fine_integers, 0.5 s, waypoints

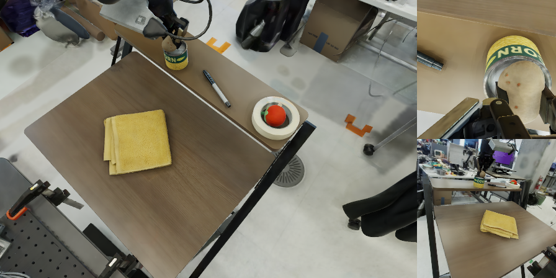R 811 144 207, 18 -5 -98, -15 98 -8, 29. Camera 460 -276 710, 35 29 -89, 65 -76 0
81135,14360,20706,-2392,29492,-986,2893

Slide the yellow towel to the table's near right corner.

82021,14525,20463,-2367,29227,-995,5799
